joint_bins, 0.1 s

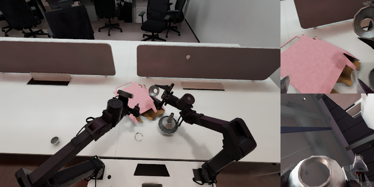R joints 27 94 51 59 -38 136, 363 0 286, 40 89 21, -50 40 -77, 64. L joints -38 55 54 -21 -14 -4, 291 129 270, 84 -37 -41, -40 -92 1, 85. Camera -100 75 817, 64 0 -77, 2 -100 2

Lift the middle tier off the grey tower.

128 129 128 129 128 128 156 126 137 134 138 136 132 249
